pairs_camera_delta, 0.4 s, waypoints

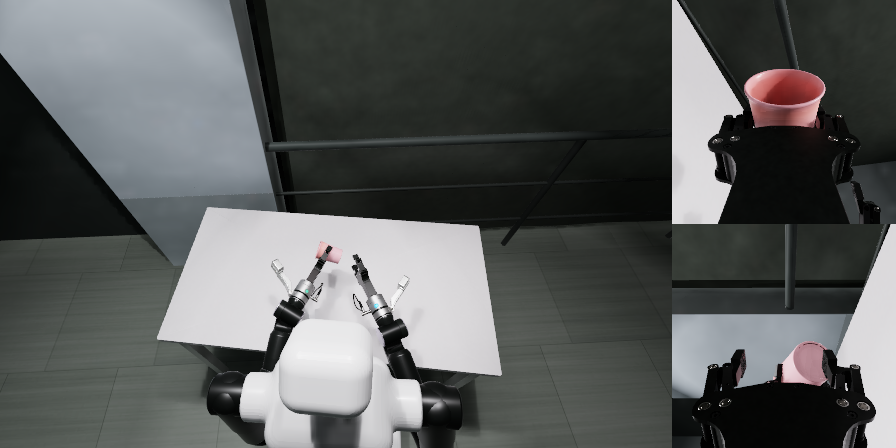R 68 136 1204, -39 -76 52, 0 57 83, 67. L -33 107 1254, 44 -70 56, 23 -51 -83, 60. Camera 1304, 0 -56 -83

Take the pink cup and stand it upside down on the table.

R: position x=+0 y=+0 z=+0 | L: position x=+16 y=-33 z=-8 rotation rx=-2.8 ry=+11.4 rz=-7.3 grip=-12
